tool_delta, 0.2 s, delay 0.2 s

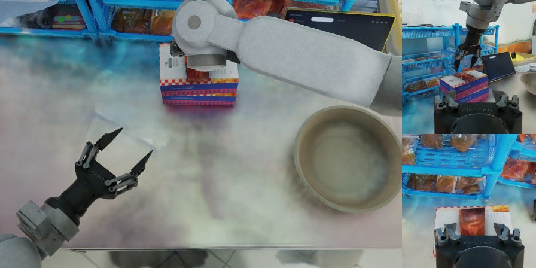R 9 729 466, -1 90 44, 100 0 2, 75. L -116 694 242, 59 21 78, 80 1 -60, 75. Camera 872, 2 94 35, 100 -2 0

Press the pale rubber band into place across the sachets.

R492544460509505485501 L500500500500500500501
